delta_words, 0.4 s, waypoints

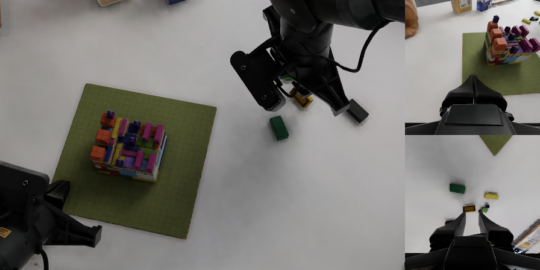R 119 645 360, 13 99 10, -49 -3 87, 27. L -201 674 218, 21 68 71, 96 0 -29, 0. Camera 688, -2 92 40, 100 2 0

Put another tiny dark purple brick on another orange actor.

R left 13 up 7 away 23 tipnear 3 cw 20 tipleft 6 close 1 L left 1 down 6 near 4 tipnear 2
